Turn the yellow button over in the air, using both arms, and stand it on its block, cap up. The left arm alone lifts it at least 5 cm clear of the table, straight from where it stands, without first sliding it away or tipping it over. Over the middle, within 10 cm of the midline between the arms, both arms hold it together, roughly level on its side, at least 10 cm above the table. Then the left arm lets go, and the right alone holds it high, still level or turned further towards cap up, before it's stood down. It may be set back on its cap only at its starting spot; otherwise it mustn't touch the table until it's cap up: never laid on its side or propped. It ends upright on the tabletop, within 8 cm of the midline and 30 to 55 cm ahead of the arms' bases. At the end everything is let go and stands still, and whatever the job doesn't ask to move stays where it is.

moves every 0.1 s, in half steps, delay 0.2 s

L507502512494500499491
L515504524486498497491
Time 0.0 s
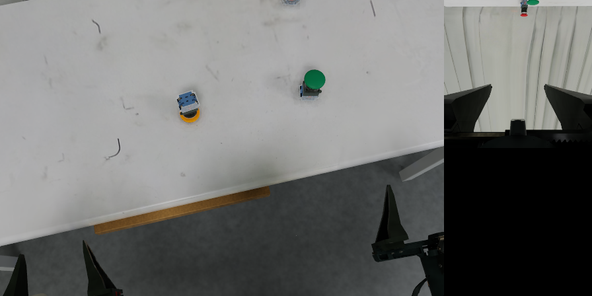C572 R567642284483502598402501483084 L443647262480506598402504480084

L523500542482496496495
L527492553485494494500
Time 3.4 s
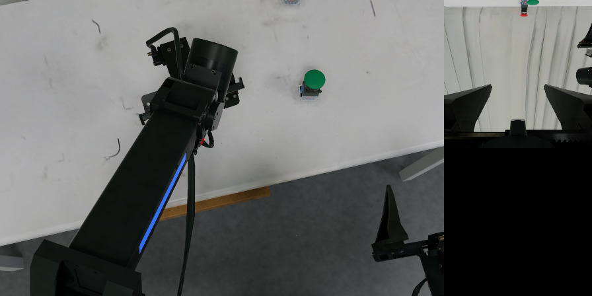C572 R567642284483502598402501483084 L485675329486587546406502466076

L499524496476498496500
L499524498475498494500
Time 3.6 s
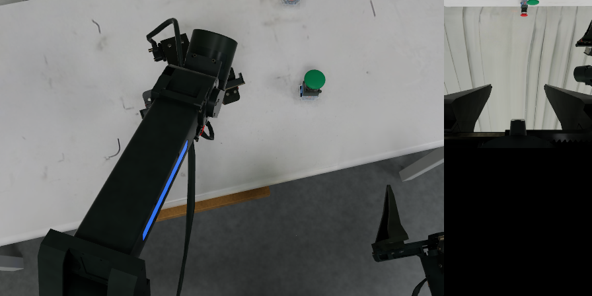C572 R567642284483502598402501483084 L485676330487590541406502466076

L499522494480498497500
L498518491488500499500
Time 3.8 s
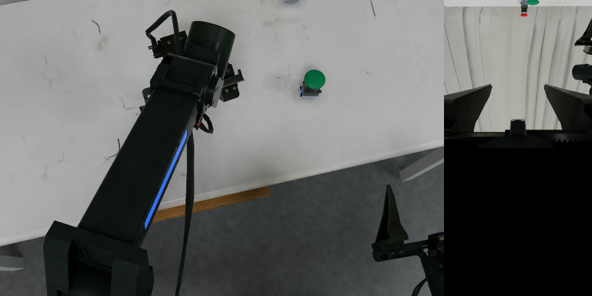C572 R567642284483502598402501483084 L486676330488593535406502465076

L501512494
L503510497
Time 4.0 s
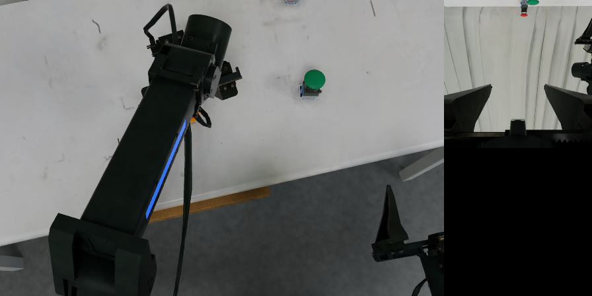C572 R567642284483502598402501483084 L485677330489594532406501465076

L500510498
L500510498
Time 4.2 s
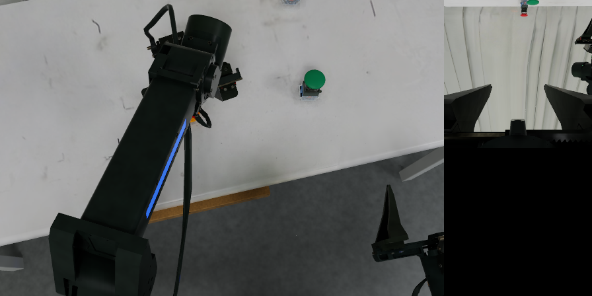C572 R567642284483502598402501483084 L485677329489594531406501465076

L500508498
L500506498
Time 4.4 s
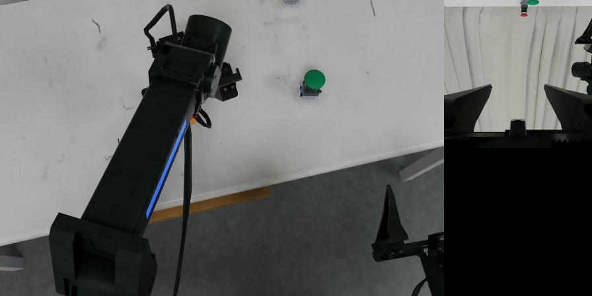C572 R567642284483502598402501483084 L485678329489594531406501465076

hold
hold
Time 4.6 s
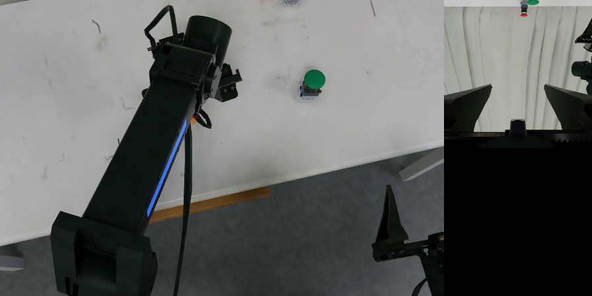C572 R567642284483502598402501483084 L485678329489595531406500465076

L498524508
L494540515
L492546517
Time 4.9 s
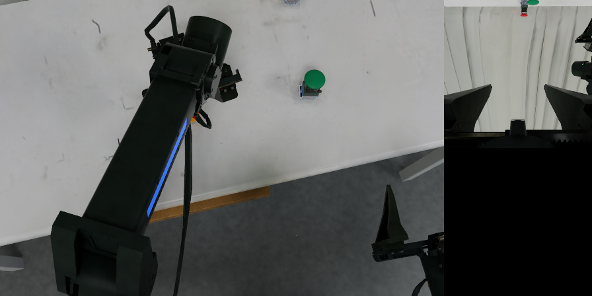C572 R567642284483502598402501483084 L485679330489595531406500465076

L492536515
L495522511
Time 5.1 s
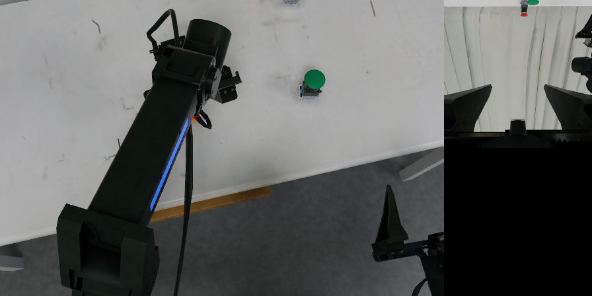C572 R567642284483502598402501483084 L485685331489595530406500465076

L498518508502500500493
L496516507502500500493
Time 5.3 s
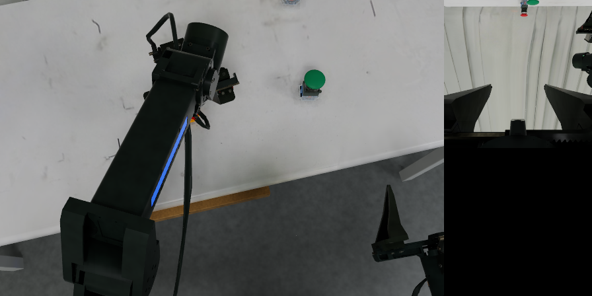C572 R567642284483502598402501483084 L484687332489595530406500465076

L497518505
L495518505
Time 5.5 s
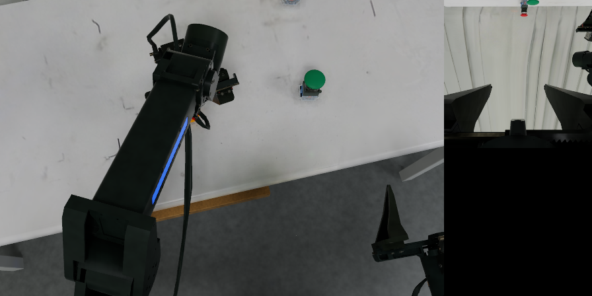C572 R567642284483502598402501483084 L484688332489595531406500465070

L495516505
L495516505
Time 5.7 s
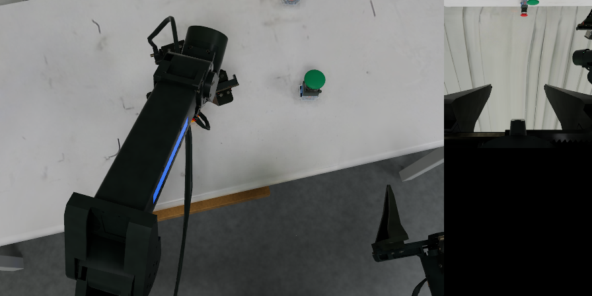C572 R567642284483502598402501483084 L484690333489595531406500465070

L495516503
L497510503500500500460
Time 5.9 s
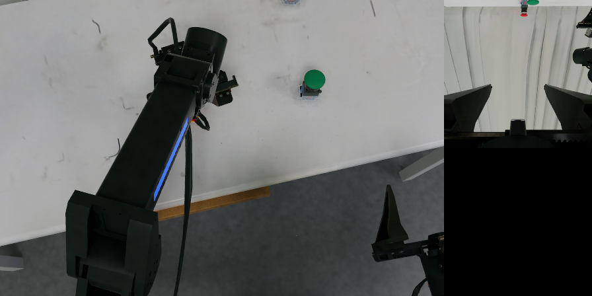C572 R567642284483502598402501483084 L484691333489595531406500465070

L498504501500500500460
L498500501500500500460
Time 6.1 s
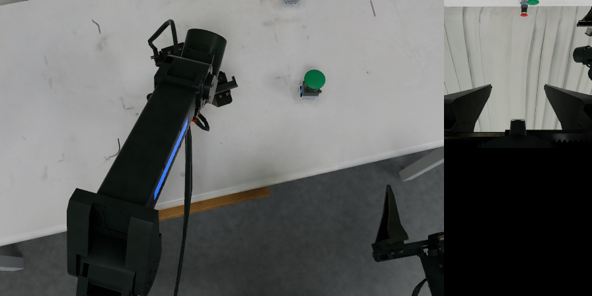C572 R567642284483502598402501483084 L484693333489595530406500465055

L498500501500500500460
L498500501500500500460
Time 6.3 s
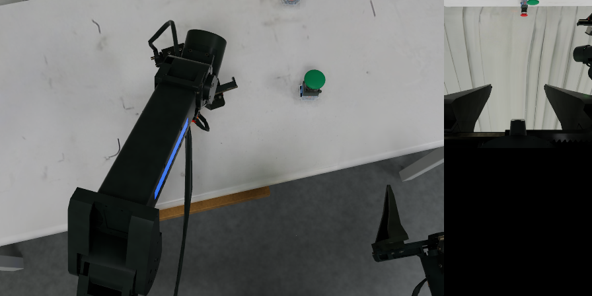C572 R567642284483502598402501483084 L484693333489595530406500465042

L498498501500500500460
hold
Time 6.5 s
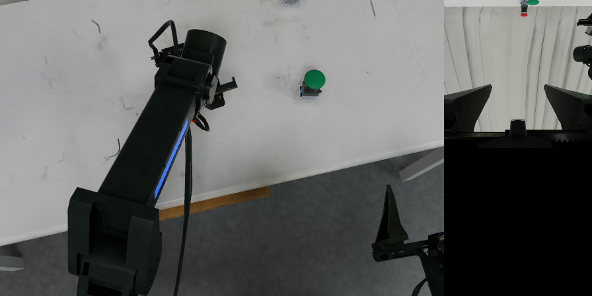C572 R567642284483502598402501483084 L484693333489595530406500466042

hold
hold
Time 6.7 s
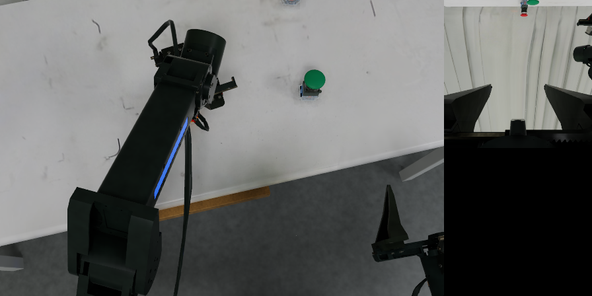C572 R567642284483502598402501483084 L484693333489595530406500466042

hold
R490506508492494506486 L500478500
R481510518485488513486 L500456500502498500490
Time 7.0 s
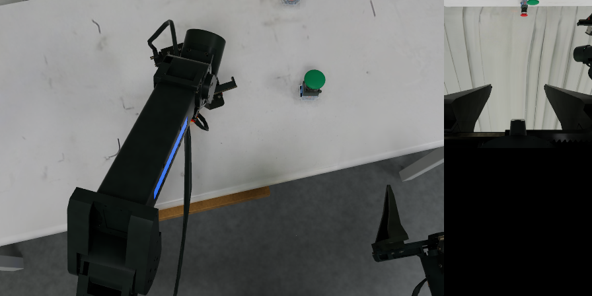C572 R567642284483502598402501483084 L484693333489595530406500466042

R470508522483482519492 L500434500
R466502523484482523500 L500418500
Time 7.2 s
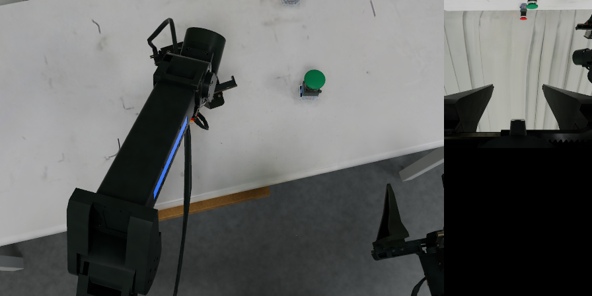C572 R566645285480509598402497480072 L484690333489595530406500466042

R469498519487484520500 L500426500
R464500520485482521500 L499442494504498491490
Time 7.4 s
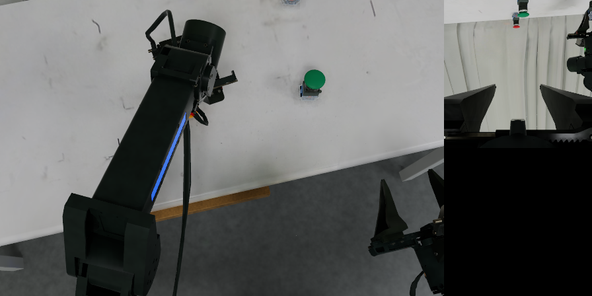C572 R563647287474514596404490475071 L484683334489595531406500466042

R455504524482480525500 L500454490508496481490
R449506527477478528500 L507452487515494471490
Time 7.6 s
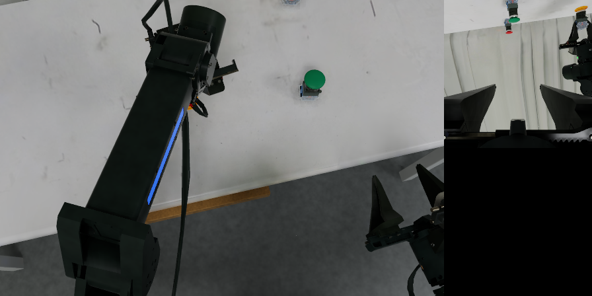C572 R560648289469517593406483471071 L484678333490595531406502465042

R447504527477476529500 L511448490523494464490
R443506524477476529500 L516452483524494460490
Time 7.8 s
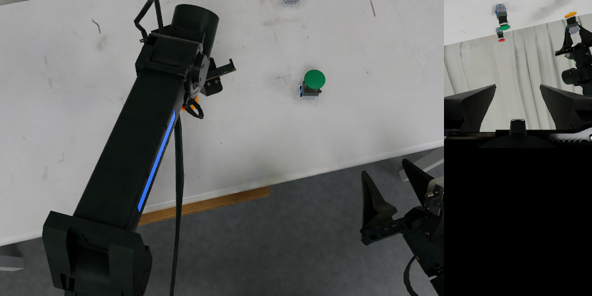C572 R556650292461523589409472468071 L483674331497594534407510463042

R444506522477476528500 L519454482524494460490
R444504520477476528500 L520460478524494460490
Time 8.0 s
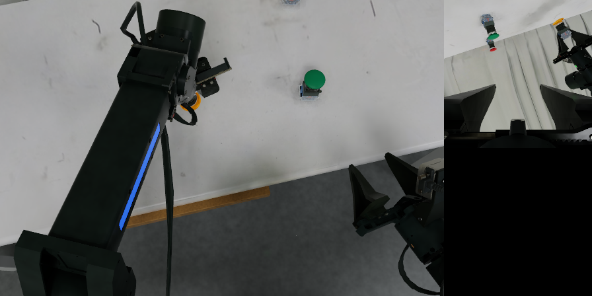C572 R551651294453527584415461464071 L485670329508592540410524463042

R442506519477476528500 L520464476524494458490
R441506517475476527500 L519466474522494458490
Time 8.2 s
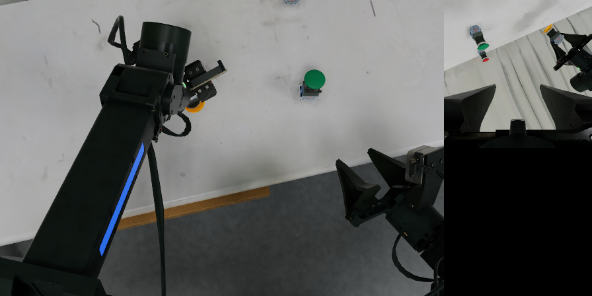C572 R546652296445529578421451462071 L486667326517588545415536463042

R441506515475476527500 L521464472522494458490
R442504513475476529500 L521466470522496458490
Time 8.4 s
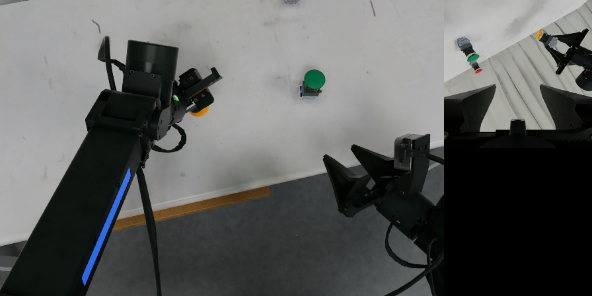C572 R541654298437531571428442462071 L487666322527582550421548463042

R442506511473476529500 L521468470522496458490
R444504510473476527500 L521468472521496456490
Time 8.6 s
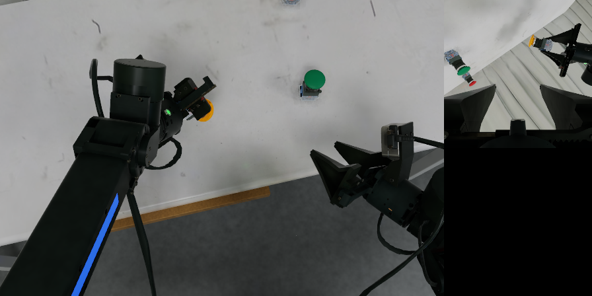C572 R536655300429531563437432463071 L489664318535576555428560464042

R444502510475476527500 L521468470521496456490
R447504506473476527500 L519470472521498456490
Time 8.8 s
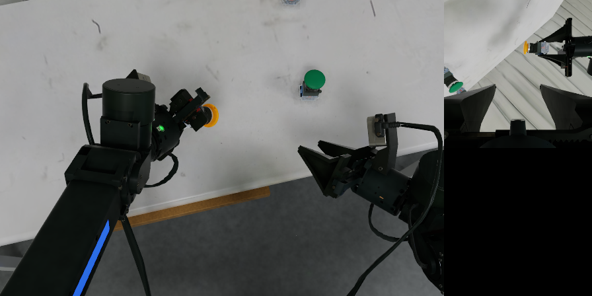C572 R531656301422530555446424465071 L490663315543568559437570466042

R450502505473476527500 L519470472519500455490
R454500502473476527500 L519470474517500455490
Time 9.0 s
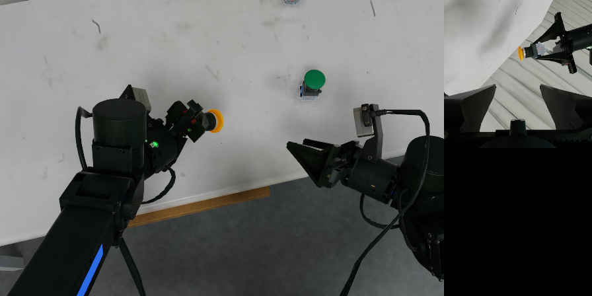C572 R526657302416528547455416469071 L491662311551559563448579468042

R461500501476478525500 L516468475516502459490
R474500498484484517500 L511470486513502470490
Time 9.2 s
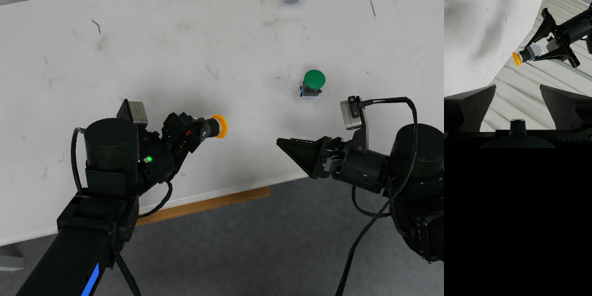C572 R522657303411525539464410474071 L493661308558549565460587470042

R478498497484484517500 L511472488511504472490
R478498499481482518500 L511476486509504469490
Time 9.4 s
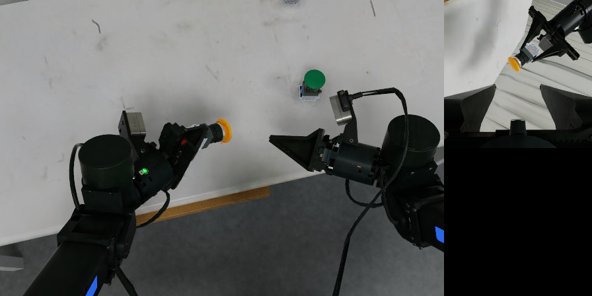C572 R519658303408521533471407478071 L493660306562541566469591473042

R480500497482484516500 L510482484507504471490
R482500496482484516500 L509480486507506471490
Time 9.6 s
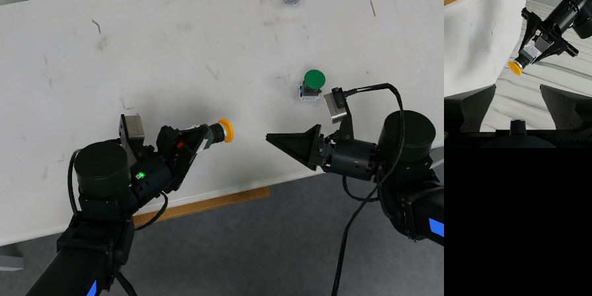C572 R517657303405518527477404482071 L494659305566535567477594474042

R482500496479482520500 L509480486506508466490
R484500496481482518500 L507482487505508470490
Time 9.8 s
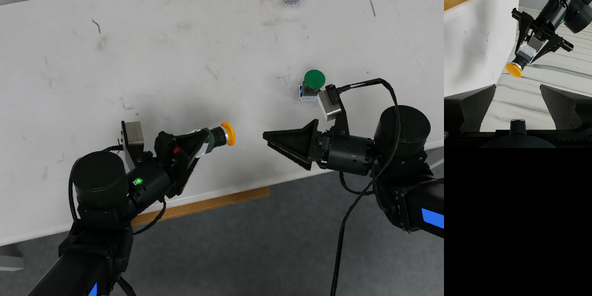C572 R516657303404514522483402487071 L495658304569529567485596474042

R485496494481480520500 L508480485503510468490
R487496495476478523500 L508480485502512464490
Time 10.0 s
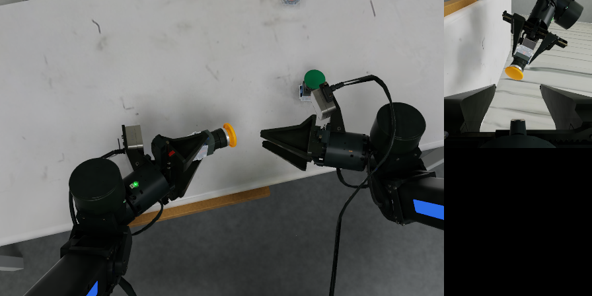C572 R515658303402509516489401493071 L495658303572522565494596474042

R491498494482484514500 L507482487502510474490
R496496493492492506500 L506480491505506489490
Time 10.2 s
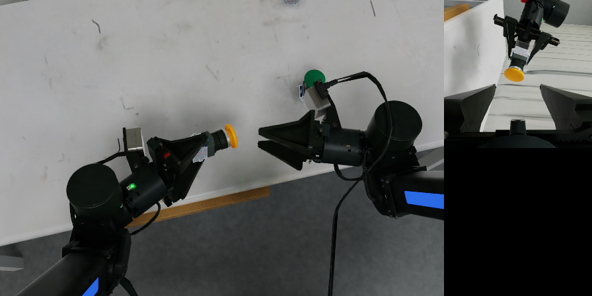C572 R513658304401503510497400500071 L495658302576514563504596473042

L503482495505504497490
R499504498 L503488495
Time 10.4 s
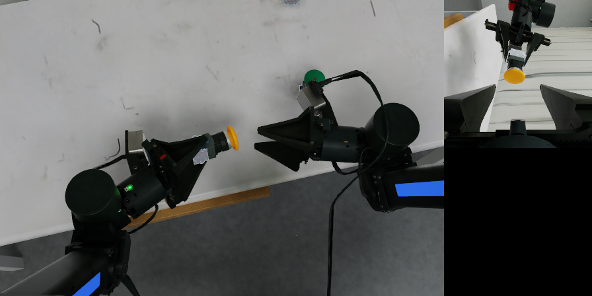C572 R513657303400500507500400502071 L495657301577511562508596473042

R499506498 L503490495
R499506498 L503488497
